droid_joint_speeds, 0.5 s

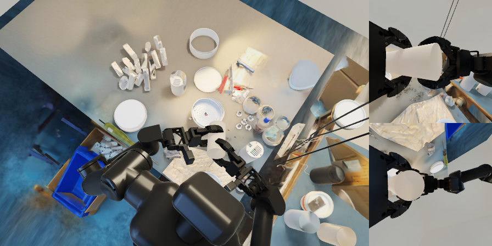R joints 2 -20 21 -97 42 -51 31, 313 80 228, 19 97 -15, 45 6 89, 79. L joints 25 28 -5 -116 -50 -23 -18, 374 89 198, 68 -68 -29, -45 -7 -89, 82. Camera 60 57 1280, 23 18 -96, 60 -80 0

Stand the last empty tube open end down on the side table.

[0.09, -0.12, 0.02, -0.16, -0.04, 0.07, -0.03, 0.42, 0.08, 0.04, 0.07, -0.06, 0.04, -0.02, 0.01, 0.00]
